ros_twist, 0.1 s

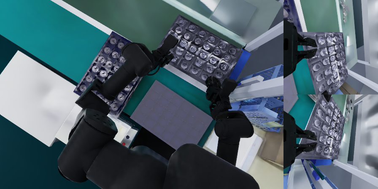R 506 -74 154, 72 24 -66, 31 -95 -1, 10. L 503 197 157, 61 -16 -77, -23 -97 2, 7. Camera 139 158 1024, 10 6 -99, 53 -85 0

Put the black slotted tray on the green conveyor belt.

right_twist: {linear: {x: 0.090, y: -0.004, z: -0.071}, angular: {x: 0.03, y: -0.03, z: -0.09}}
right_gripper: {position: 0.000}
left_twist: {linear: {x: 0.098, y: -0.004, z: -0.075}, angular: {x: 0.00, y: 0.00, z: 0.00}}
left_gripper: {position: 0.000}
